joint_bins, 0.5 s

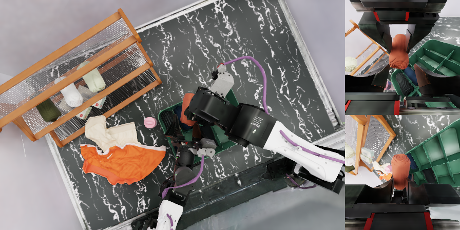R joints 41 117 125 -71 8 76, 357 13 221, 44 18 -88, -50 -76 -41, 32. L joints -45 83 34 44 -12 24, 338 41 179, 84 -53 -8, -51 -75 -42, 76. Camera 349 85 898, 3 -1 -100, -38 -92 0

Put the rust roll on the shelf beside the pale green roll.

128 128 128 128 128 129 69 129 130 129 128 129 128 214
